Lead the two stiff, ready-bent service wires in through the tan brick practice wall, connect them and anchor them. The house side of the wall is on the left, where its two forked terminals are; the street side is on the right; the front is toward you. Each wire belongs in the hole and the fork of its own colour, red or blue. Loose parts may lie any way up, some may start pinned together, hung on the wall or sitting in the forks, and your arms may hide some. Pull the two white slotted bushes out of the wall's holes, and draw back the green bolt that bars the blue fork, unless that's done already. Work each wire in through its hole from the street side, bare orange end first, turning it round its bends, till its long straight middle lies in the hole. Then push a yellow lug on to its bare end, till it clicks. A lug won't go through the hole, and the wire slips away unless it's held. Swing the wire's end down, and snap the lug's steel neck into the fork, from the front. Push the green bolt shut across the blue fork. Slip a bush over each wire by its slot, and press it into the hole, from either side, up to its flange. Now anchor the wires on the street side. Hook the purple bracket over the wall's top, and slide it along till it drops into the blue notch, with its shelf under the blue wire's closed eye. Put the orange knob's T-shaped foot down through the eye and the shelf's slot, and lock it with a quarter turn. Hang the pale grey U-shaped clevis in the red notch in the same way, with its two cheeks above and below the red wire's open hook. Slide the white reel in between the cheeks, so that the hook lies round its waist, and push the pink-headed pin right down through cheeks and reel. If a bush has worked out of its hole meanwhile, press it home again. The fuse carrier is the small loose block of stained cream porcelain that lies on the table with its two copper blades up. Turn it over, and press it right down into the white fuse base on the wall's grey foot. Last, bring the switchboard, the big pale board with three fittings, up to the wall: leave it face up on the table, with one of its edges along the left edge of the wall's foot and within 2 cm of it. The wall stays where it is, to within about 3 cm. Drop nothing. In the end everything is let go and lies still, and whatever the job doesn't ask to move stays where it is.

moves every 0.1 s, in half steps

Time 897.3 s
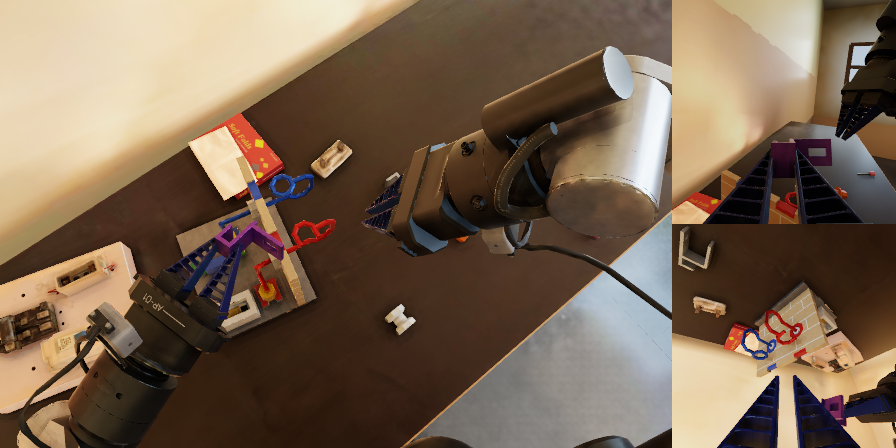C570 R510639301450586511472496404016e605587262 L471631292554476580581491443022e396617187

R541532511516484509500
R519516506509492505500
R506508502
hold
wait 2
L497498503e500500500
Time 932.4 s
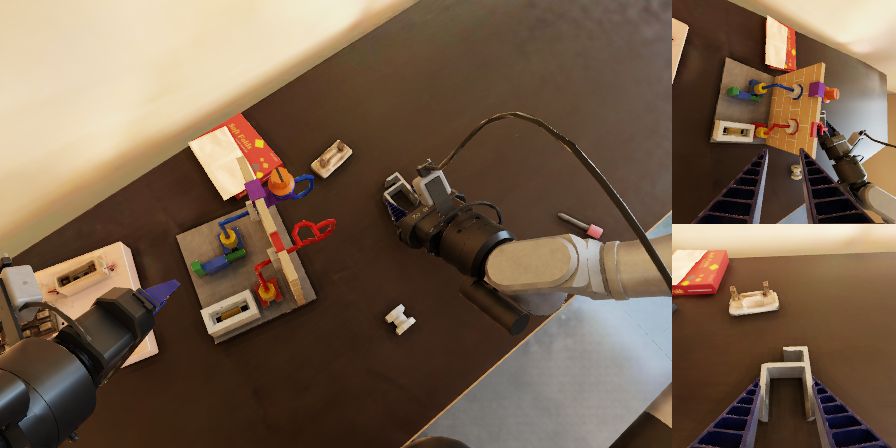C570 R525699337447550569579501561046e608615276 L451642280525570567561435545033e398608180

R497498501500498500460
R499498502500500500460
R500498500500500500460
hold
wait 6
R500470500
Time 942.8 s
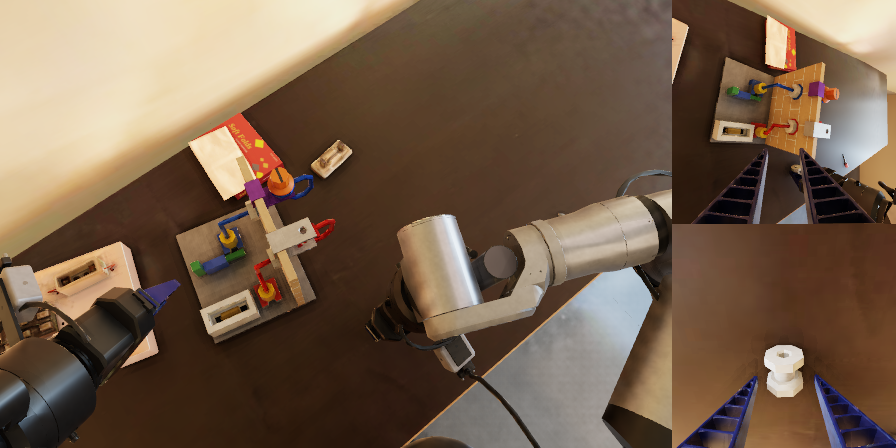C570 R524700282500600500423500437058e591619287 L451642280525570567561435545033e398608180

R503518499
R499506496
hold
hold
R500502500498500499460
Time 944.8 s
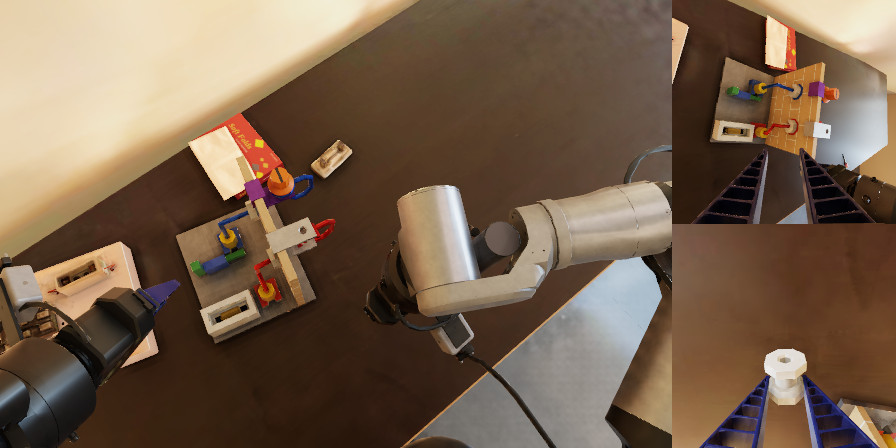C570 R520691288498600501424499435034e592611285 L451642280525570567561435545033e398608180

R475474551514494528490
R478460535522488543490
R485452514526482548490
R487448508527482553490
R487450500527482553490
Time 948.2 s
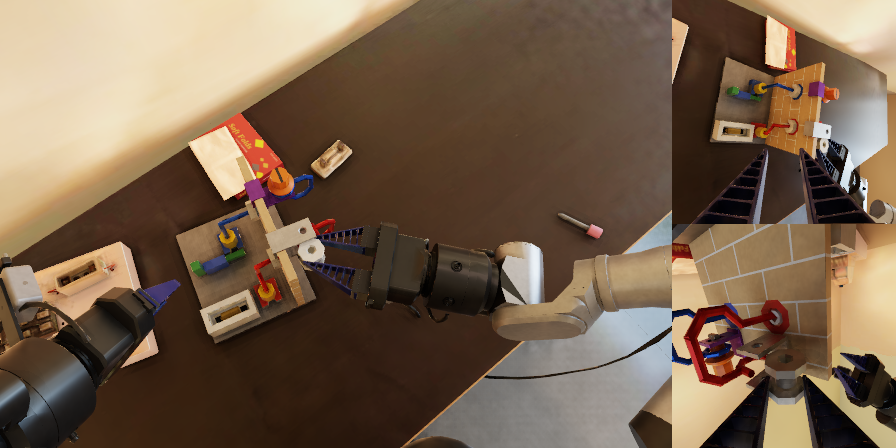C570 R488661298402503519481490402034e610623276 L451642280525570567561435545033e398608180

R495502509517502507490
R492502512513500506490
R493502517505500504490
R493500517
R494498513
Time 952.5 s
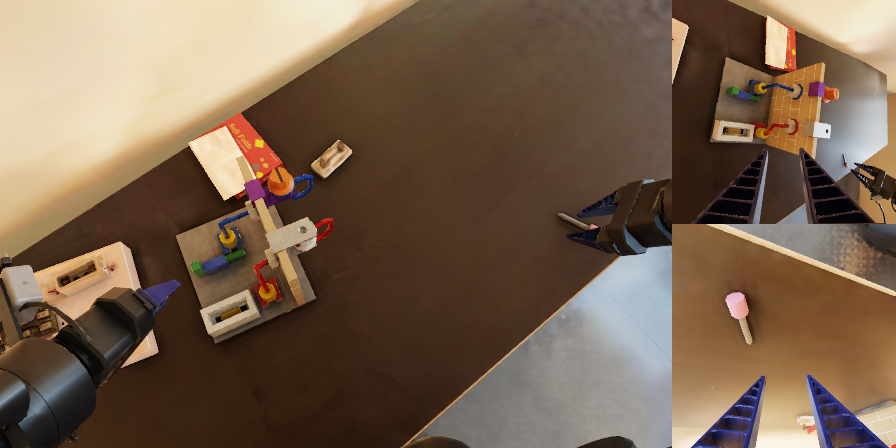C570 R597688317469594515447496415043e608584254 L451642280525570567561435545033e398608180

R607528514486508466500
R584520508488506473500
R560512509494504481500e468506540
R532506504497502491500e474502527
R514504496
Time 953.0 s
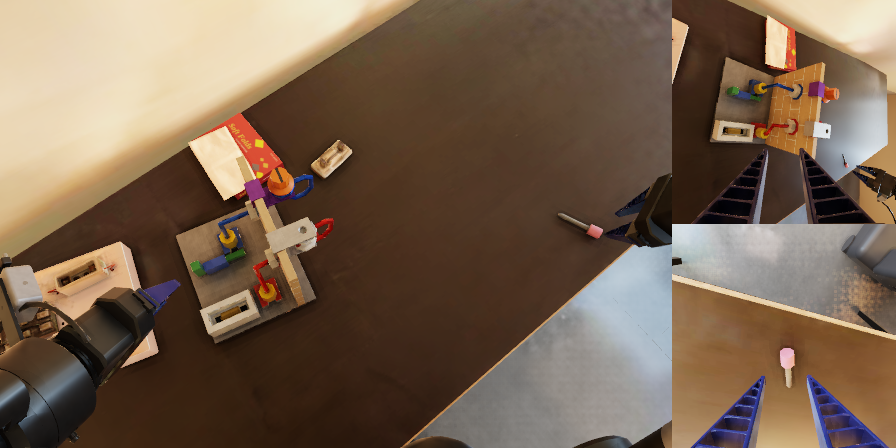C570 R613692319486599509444500417043e602585263 L451642280525570567561435545033e398608180

hold
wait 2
R497516501500496500500
R493532502500494500500
R493538502
R492536499e483514528
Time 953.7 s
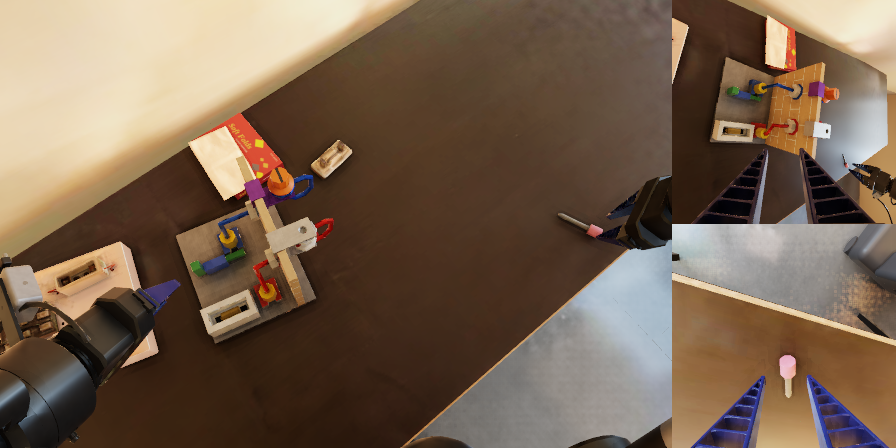C570 R612698320485598510446500416043e602588265 L451642280525570567561435545033e398608180

R494534500e477514532
R501536496
R501520498
R498506499
hold
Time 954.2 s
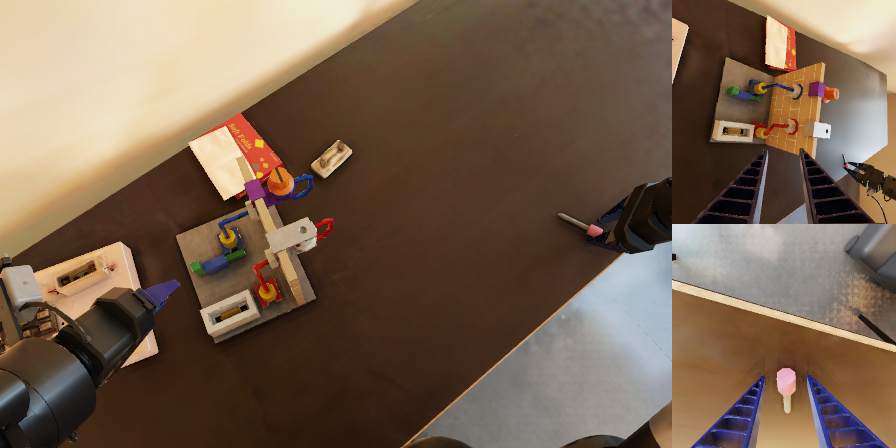C570 R611703320486599509446500416043e600590269 L451642280525570567561435545033e398608180

hold
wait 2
R500500500500498500460
R502500501500498500460
R502500501500500500473
R501500498500500500484
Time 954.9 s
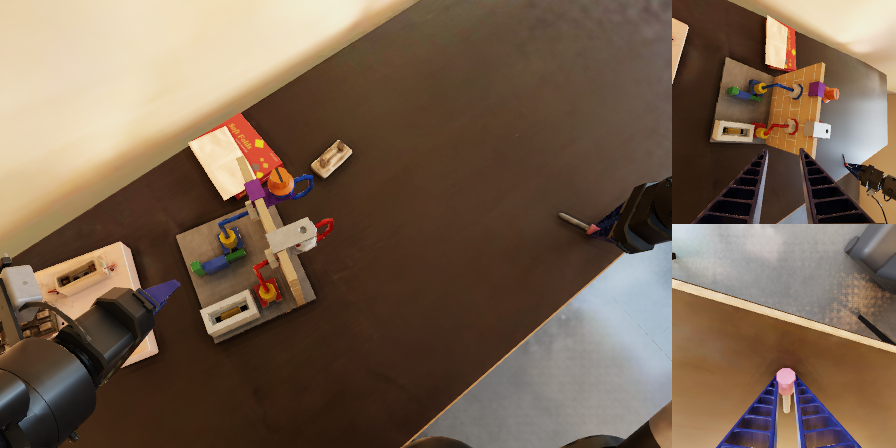C570 R611703320486599509447500416017e599590269 L451642280525570567561435545033e398608180

R501500498500500500484
R501500498500500500484
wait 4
R502470501
R502442501
R487440502496506501490
R473452498489514503490e441480521
R441454494473528506490e416490540
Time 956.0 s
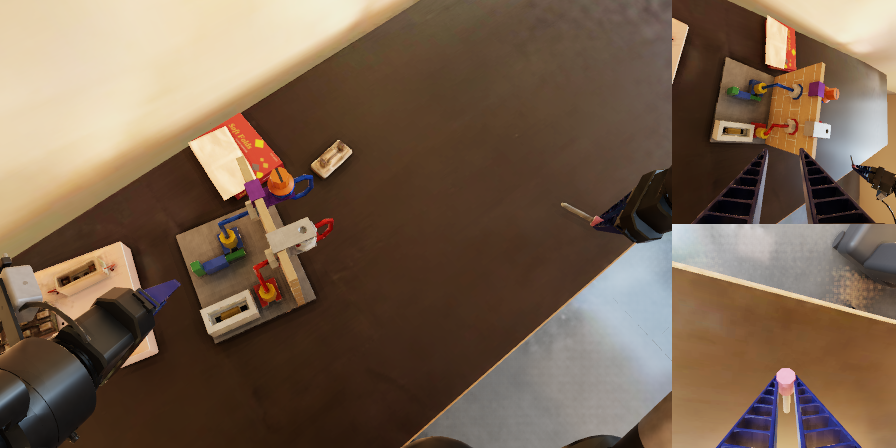C570 R606690318483599502439492421017e591585270 L451642280525570567561435545033e398608180

R424454482459538503490
R398448484456544507490
R388444483451550509490
R385442484448548511490
R385442484449548509490
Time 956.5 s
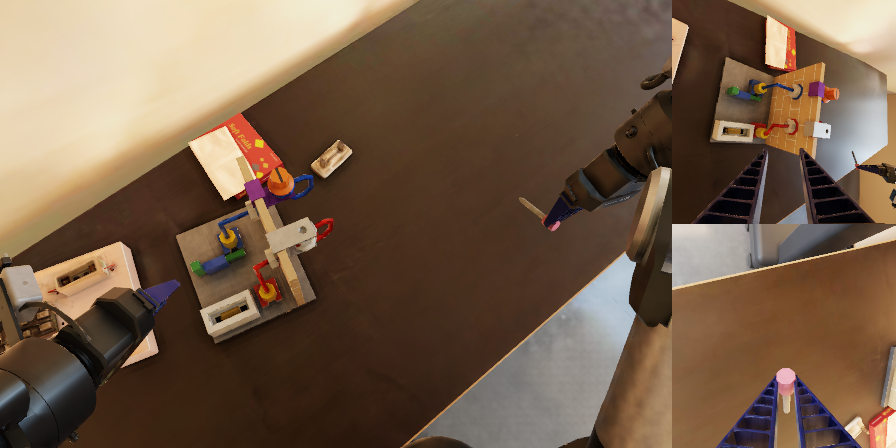C570 R578675313468589469415458468017e573588279 L451642280525570567561435545033e398608180

R385442484449550509490
R383442483451550509490
R383442483451548509490
R382440481448548511490
R384440481448550511490e492488491
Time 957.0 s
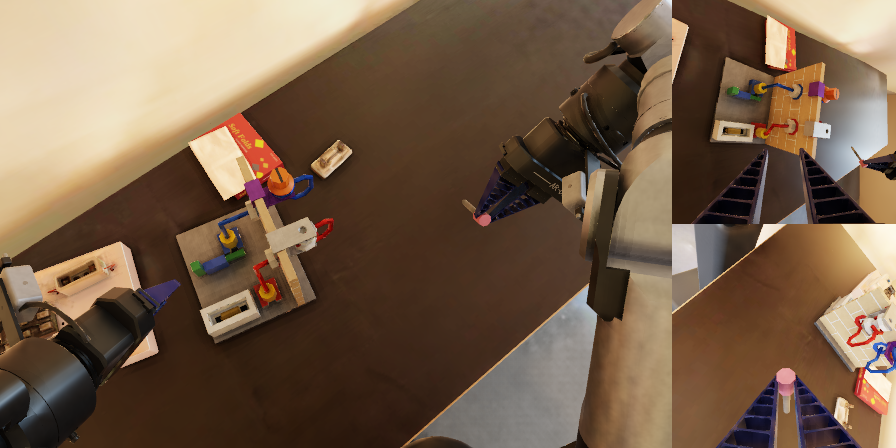C570 R546660308441565453419452535017e566590281 L451642280525570567561435545033e398608180

R383440479448550511490e494472481
R378434481451550514490
R378438479450550513490
R381438478448552512490
R383440479448552511490e484446446
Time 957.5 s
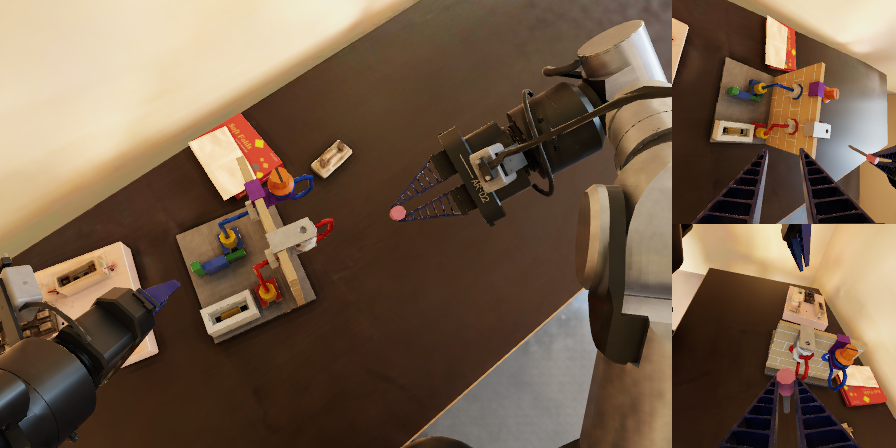C570 R514643304414537465455476586017e560581274 L451642280525570567561435545033e398608180

R392446482453546510490e493448445
R395448481456542511490
R411480490470528507490
R425504497482514503490
R441522508491506501490e509508511
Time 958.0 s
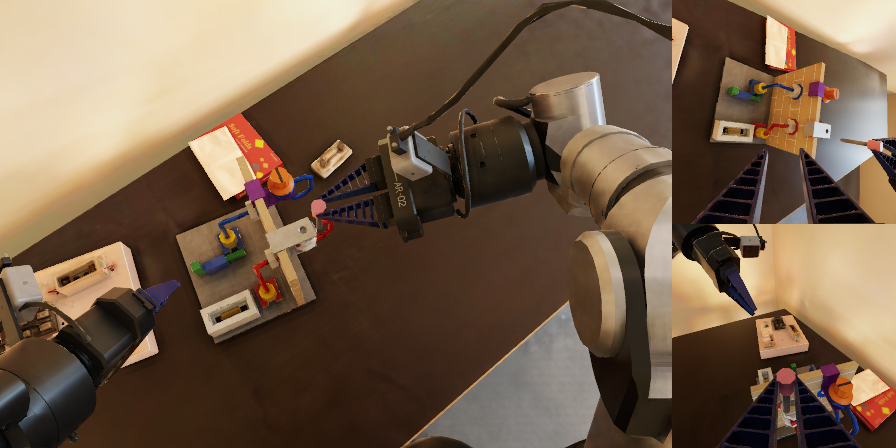C570 R491638303404524483482500598017e554574265 L451642280525570567561435545033e398608180

R450532511e522516524
R470516507
R489502501
R499496502
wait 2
R502504501
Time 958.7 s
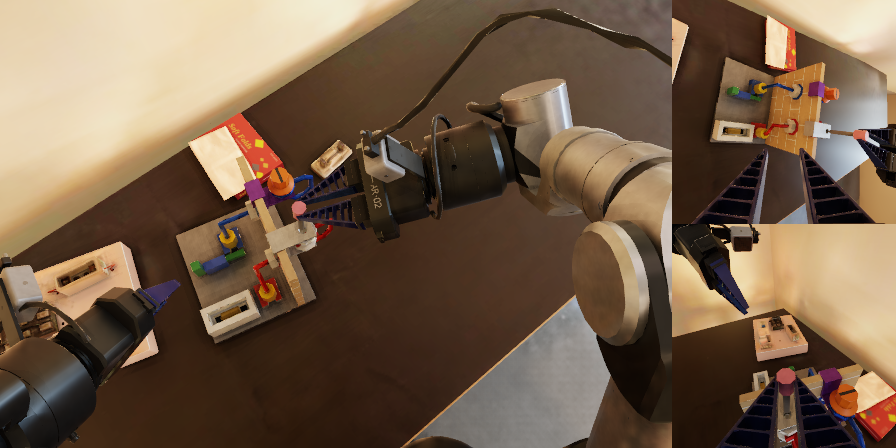C570 R486641304404523483482501598017e557576268 L451642280525570567561435545033e398608180

R504508501
R502516501e533508515
R499520497e543510518
R497522497
R499526497
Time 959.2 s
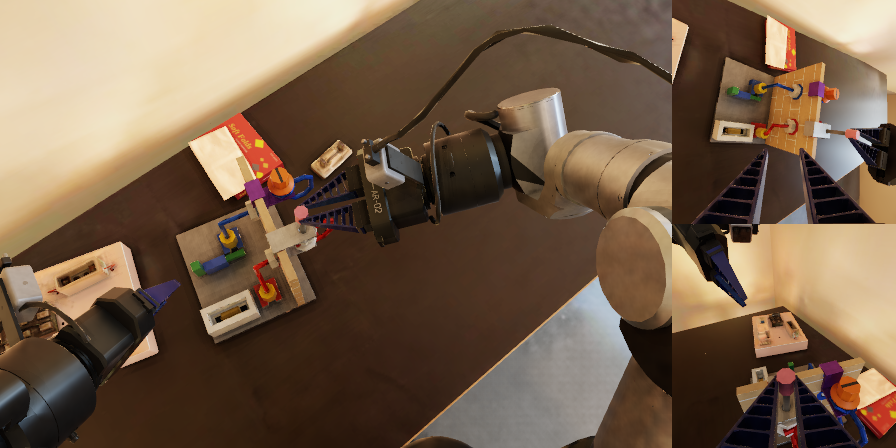C570 R487646304404523483482500598017e563578271 L451642280525570567561435545033e398608180

R498528499
R498528499e535520522
R498528499e544522521
R498520499
R498518499
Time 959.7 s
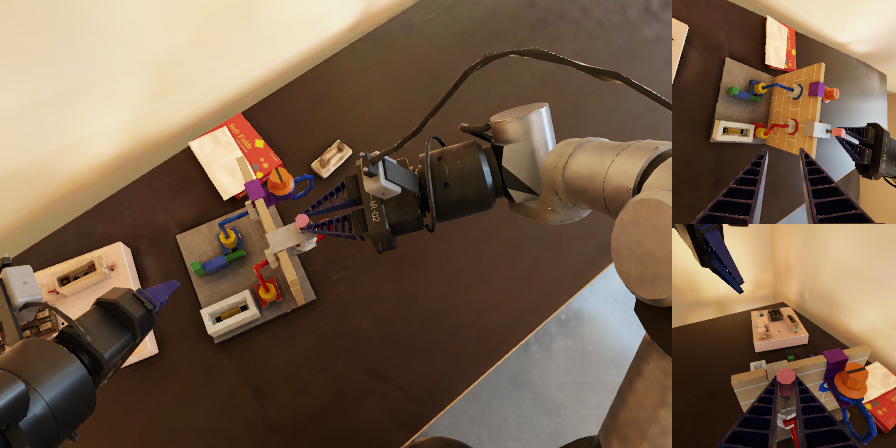C570 R487652304404523483482500598017e568582275 L451642280525570567561435545033e398608180

R498510499
R498508499e522512509
R498510499e527514509
R498508499
R498510499
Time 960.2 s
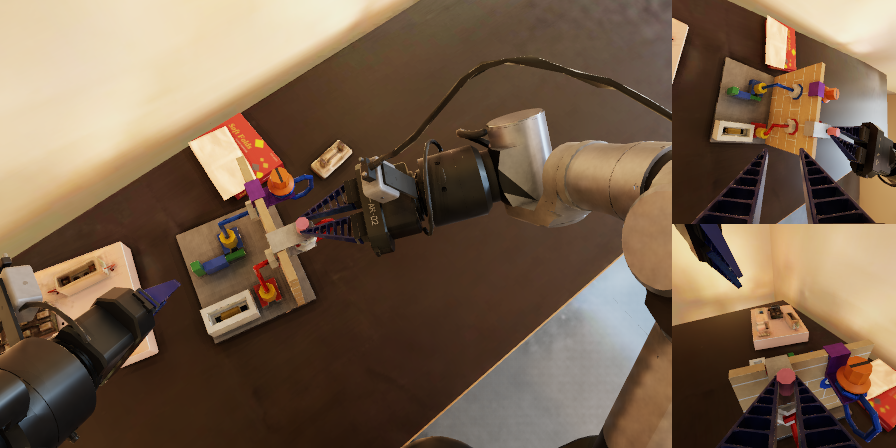C570 R486655304404523483482501598017e571584276 L451642280525570567561435545033e398608180

R498510499
R498508499
R500504500e513508506
Re513508504
hold
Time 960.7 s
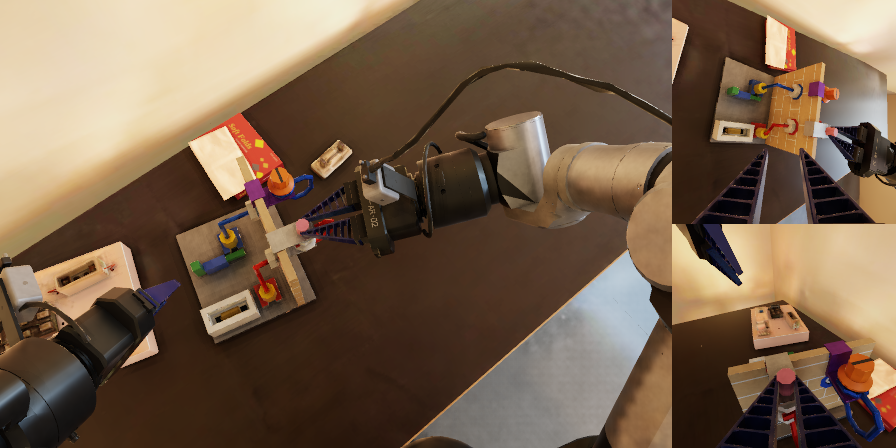C570 R486656304404523483482500598017e572585277 L451642280525570567561435545033e398608180

hold
hold
hold
R500502500500500500522 L500500500500500500483
R500502500500500500522 L500500500500500500483
R500500500499500502517 L500500500500500500490
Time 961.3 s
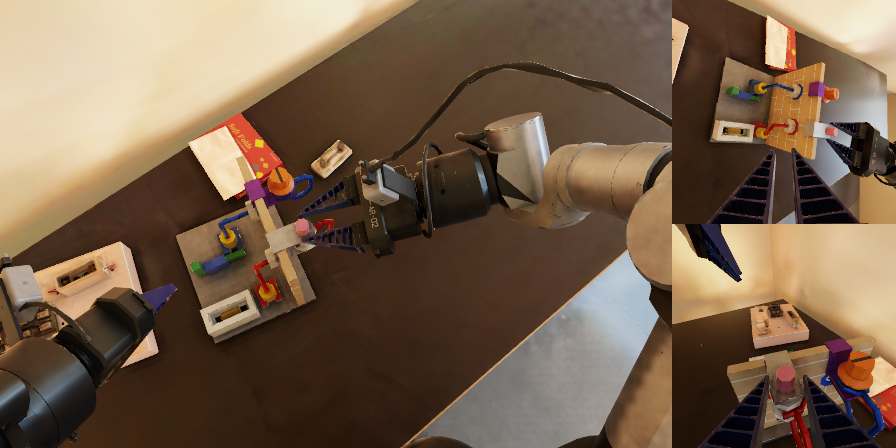C570 R487656304404523483482501598036e572585277 L451642280525570567561435545017e398608180

hold
R498496499
R498494499
R497496501
R522490505 L511520510492492480500
R548484509 L524538518481484460500
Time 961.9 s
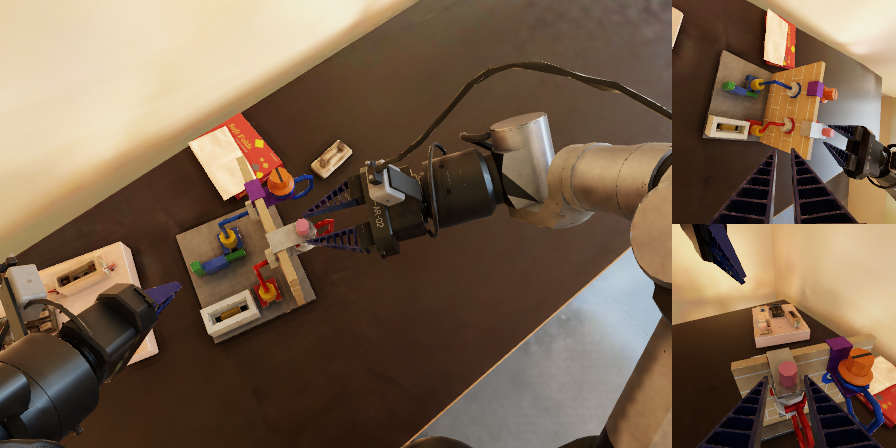C570 R490656304404523482482501598037e574585277 L453644281529570565553431550016e398610182

R553482513 L532562525470478442500
R546484513 L538570531465474432500
R525488508 L538578533462472429500
R507494504 L539576536463470427500
R500494500 L537576535465470428500
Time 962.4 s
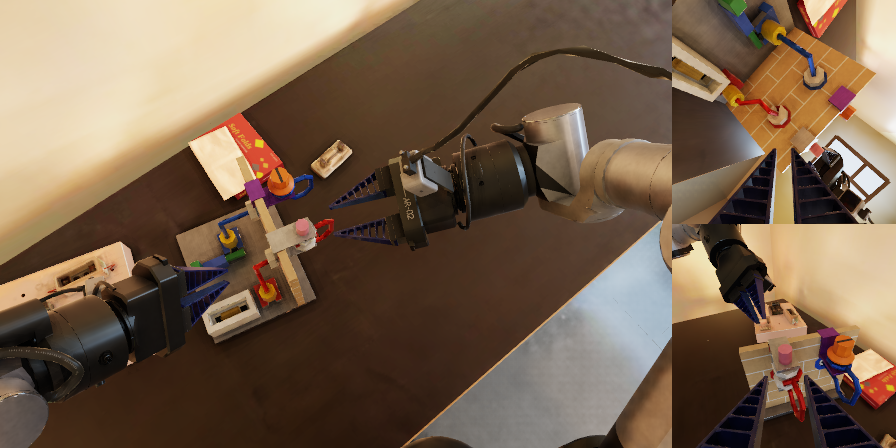C570 R497654306404523483482501598037e578585276 L465662289558560555492437577016e396622191

R500496500 L536574533466472430500
R500496500 L526560525471478446500
R500496500 L517546518477484461500
R500496500 L509522511490492480500
R500496500 L501508503497498495500
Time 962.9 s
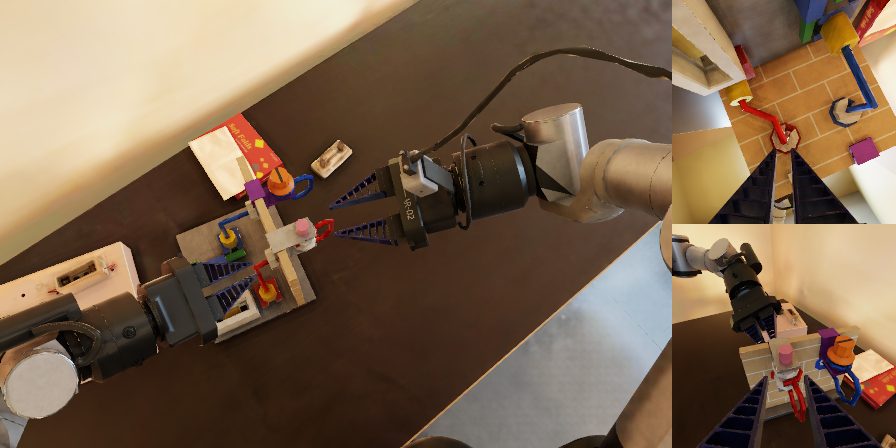C570 R497654306404522482482501598037e578585276 L470673294570546554461462584016e397636195

hold
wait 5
L508508509
L517514514
L517512512
L514508509
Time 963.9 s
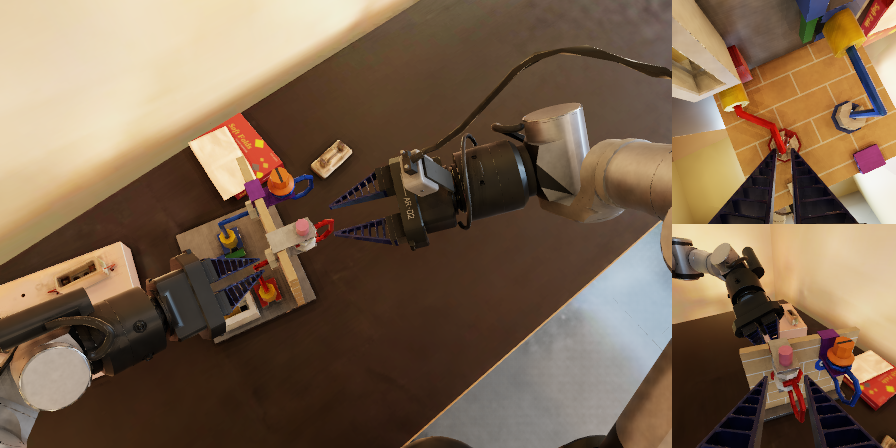C570 R497654306404522483482501598037e578585276 L473675296570546554461461584016e398638197

L514506509
L515506507
L509504505
L507502504
L509502505
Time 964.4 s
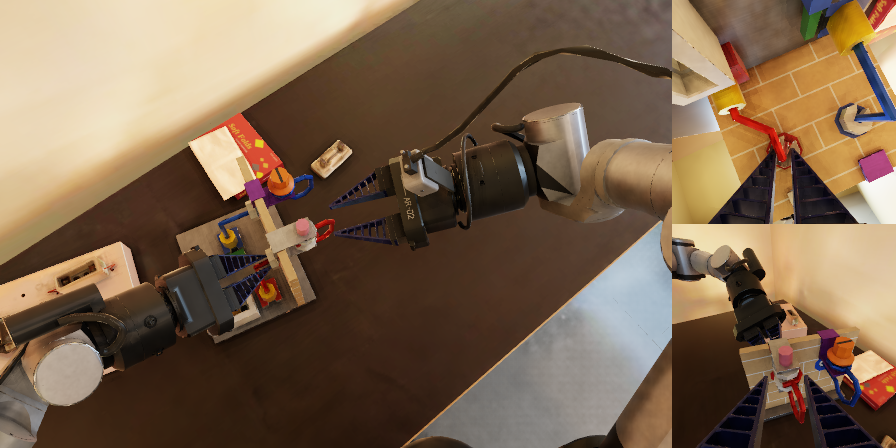C570 R497654306404522483482501598037e578585276 L475676298570546554461462584016e398638199

L511500504
L508500502
L506500500
L506498500
L506498500
L504498499
L501498498
L501498498
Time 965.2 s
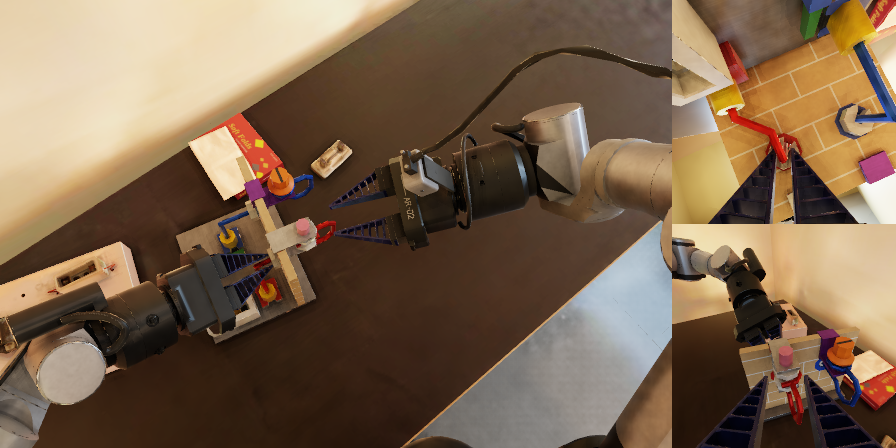C570 R497654306404522483482501598037e578585276 L475676298570546554461462584016e398638199

L503500499
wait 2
L482490486
L463480471
L455476471501498498500
L463476471
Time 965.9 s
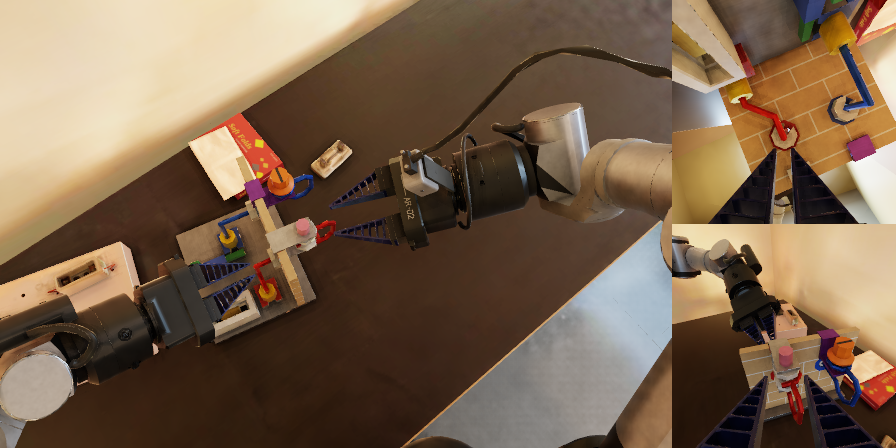C570 R497654306404522483482501598037e578585276 L469672293571545554460462584016e397637194

L485484489507496492500
L506490506511494485500
L503504528504498489500
L490506551500500500500
L475508576498502508500
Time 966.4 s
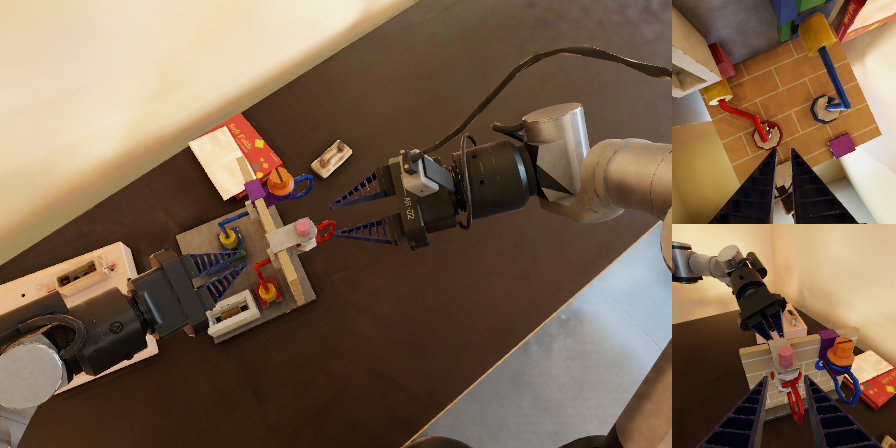C570 R497654306404522483482501598037e578585276 L467671300572540557457461582016e398641196

L470512587492504510500
L472508575492500510500
L478504556496500507500
L489504528
L494502511
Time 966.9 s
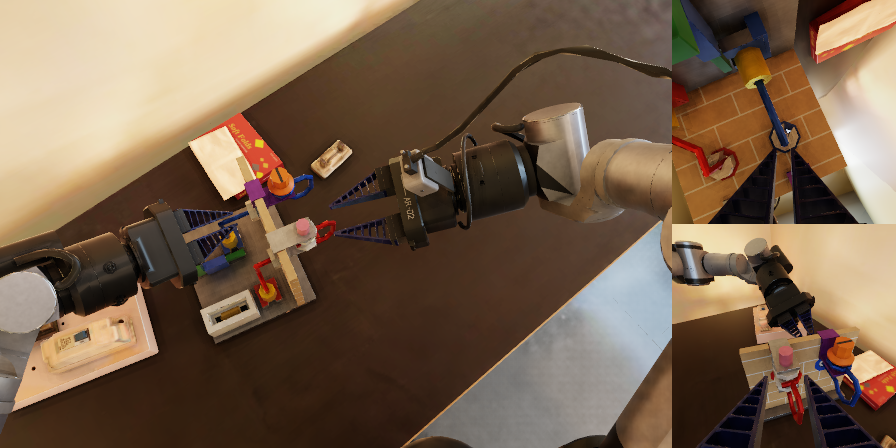C570 R497654306404522483482501598037e578585276 L462673313571546554461462584016e403641211

hold
hold
hold
L511508506
L517514512
L515512511
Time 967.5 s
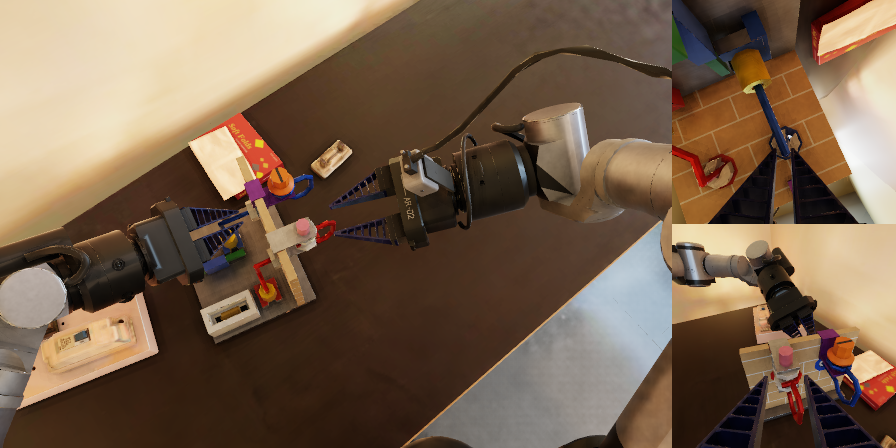C570 R497654306404522483482501598037e578585276 L464674315571546554461462584016e404642212

L510508509
L510506509
L510504509
L506502506
L507502504
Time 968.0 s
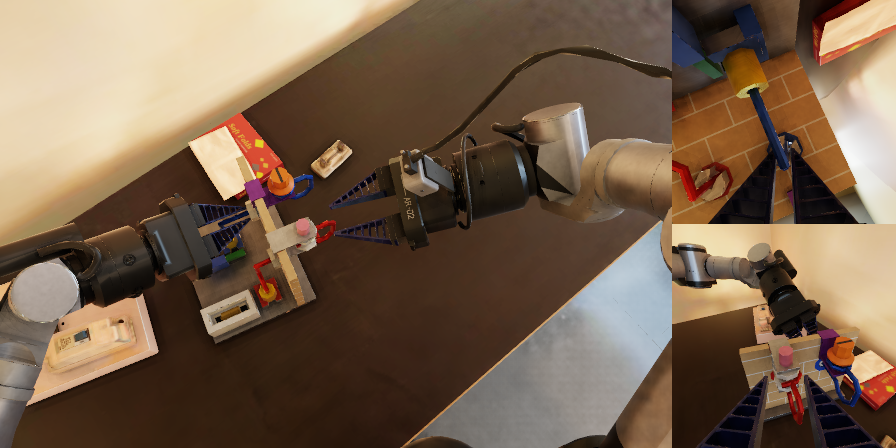C570 R497654306404522483482501598037e578585276 L466676317571546554461462584016e405643214

L509500505
L510500503
L506498502
L506498502
L506498500
L506498500
L504498499
L501498498
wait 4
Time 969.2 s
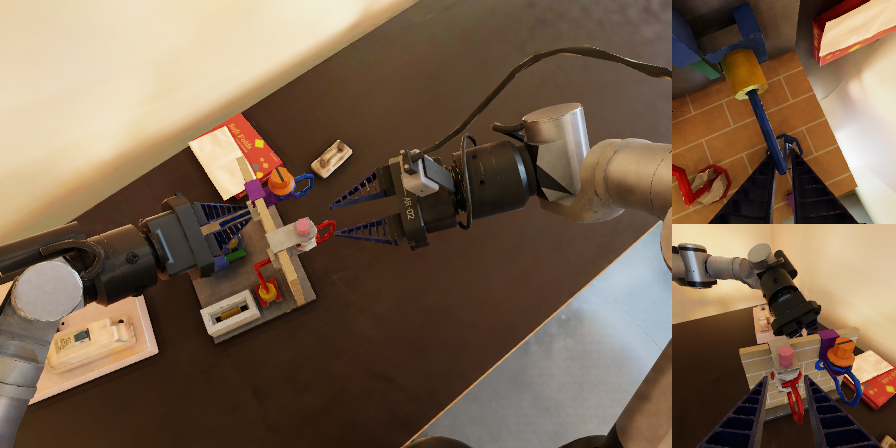C570 R497654306404522483482501598037e578585276 L466676317571546554461462584016e405643214

R509514518496510494540 L482488486
R519528533493518489540 L465478472
R528548551488528484540 L454476473
R532560563485536482526 L461480472
R528572570489542482514 L474488483
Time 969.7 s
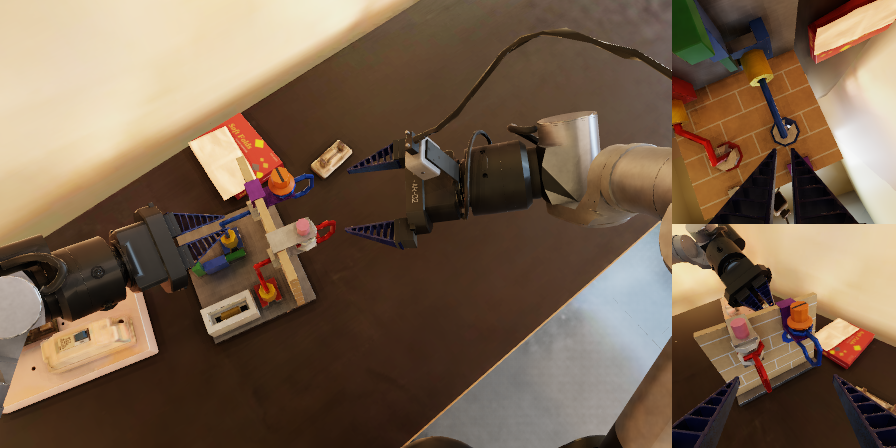C570 R503664319405532504508509599095e578585276 L459671311571546554461462584016e402640208

R521578572492544480500 L486494491
R510582566494544481500e474512515 L495498496
R501582568499544485500 L494498498
R494580557501540485500
R492576552500536487500
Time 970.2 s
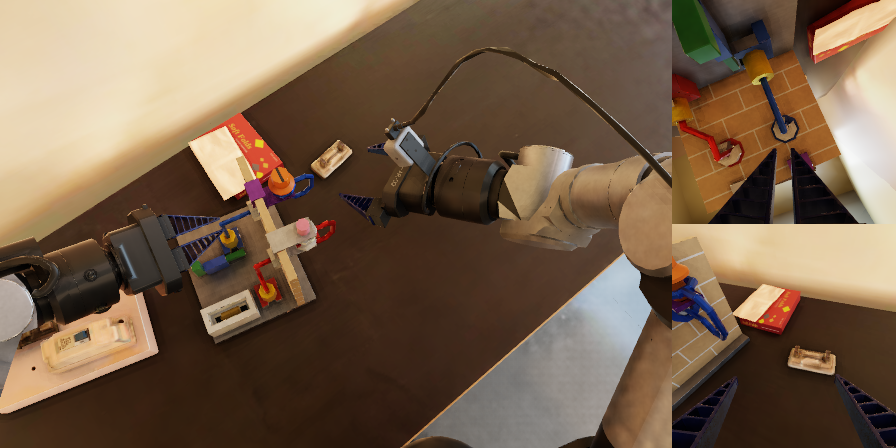C570 R505683340421545542549506587097e573589280 L458670310571546554461462584016e401640207

R488566542499530489500
R491562539499528489500
R490548532501522492500e471530518
R490540524502518494500e486530517
R494522511501510498500
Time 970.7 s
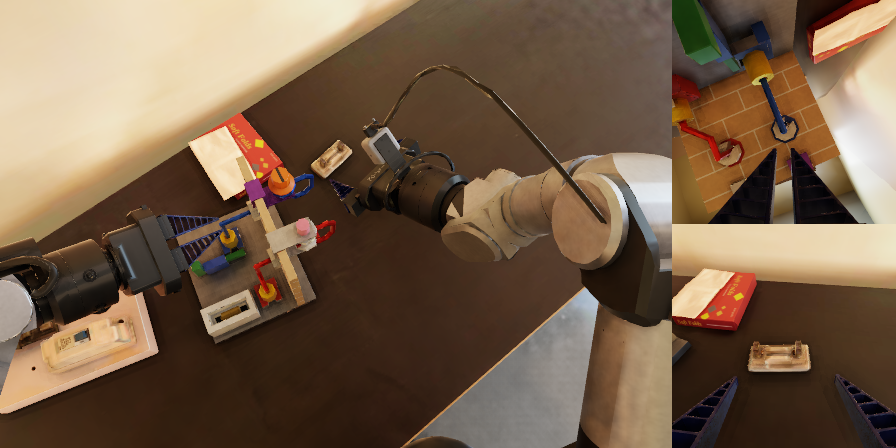C570 R504695350436550559567500574097e564596285 L457670310571546554461462584016e401640207

R492508498
R498502499
R499502497
R497504495
R497504495
R497504495
R497504497
R497502497
R499502497
hold
R486510504
R474518510498502499500
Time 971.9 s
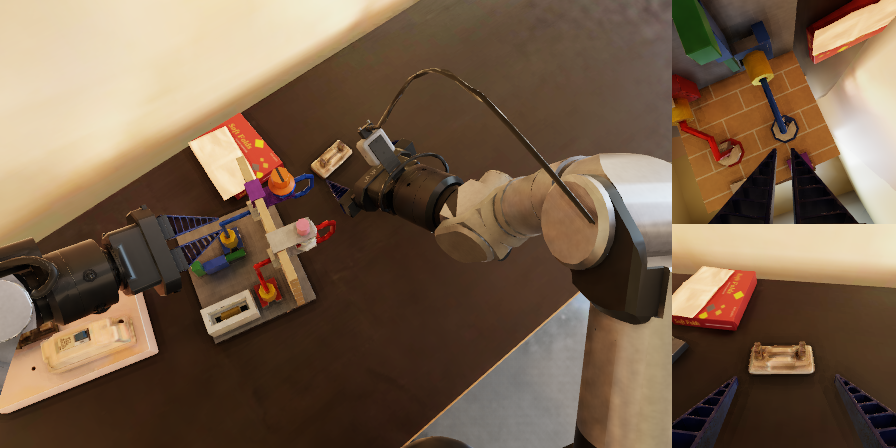C570 R502697350436550559568500574097e562598286 L457670310571546554461462584016e401640207

R470520515e500528513
R474520517e512532514
R477518520
R477518518
R486510510
